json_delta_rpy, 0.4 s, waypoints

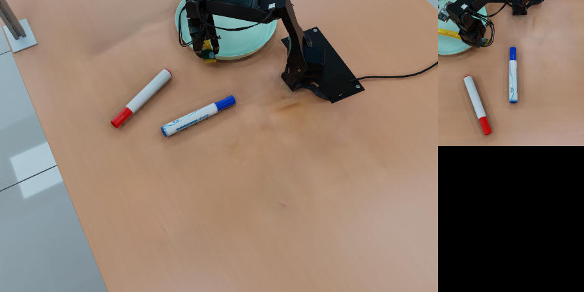R 121 -89 62, -12 10 -99, 93 -35 -15, 14. Camera 306 280 539, -23 -39 -89, -87 50 0

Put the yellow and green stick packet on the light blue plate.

{"arm": {"position": {"x": -18.4, "y": -14.6, "z": -21.0}, "rotation": {"roll": -0.8, "pitch": 1.3, "yaw": -18.1}, "grip": 0.00}}
